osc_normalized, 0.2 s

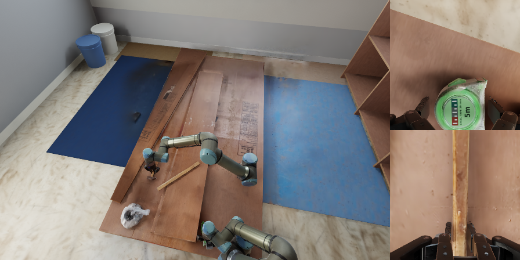R 780 -119 6, 1 0 -100, -100 0 -1, 24. L 231 304 -5, -1 -1 -100, 95 31 -1, 82. Camera 239 687 1669, 13 -62 -77, -98 -21 0

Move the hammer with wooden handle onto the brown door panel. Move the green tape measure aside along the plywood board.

[0.001, -0.001, -0.026, 0.000, 0.000, 0.000, 1.00, 0.013, 0.004, 0.158, -0.017, 0.019, 0.026, -0.88]
